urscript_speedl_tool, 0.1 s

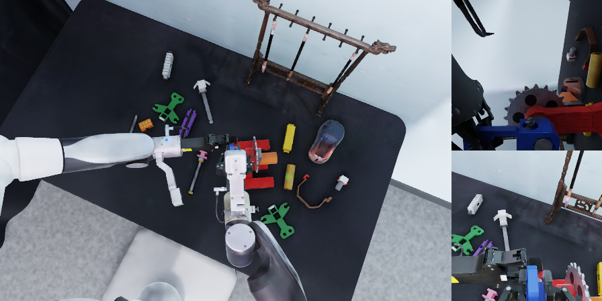R 19 818 199, -3 45 89, 100 -2 5, 20. L 16 863 237, 100 1 9, -1 100 1, 23. Camera 1029, 0 97 24, 100 0 0

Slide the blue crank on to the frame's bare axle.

speedl(in_tool([0.000, 0.000, 0.000, 0.00, 0.00, 0.00]), a=5) # right
rq_move(182) # right
speedl(in_tool([0.004, 0.000, 0.001, 0.00, 0.00, 0.00]), a=5) # left
rq_move(255) # left
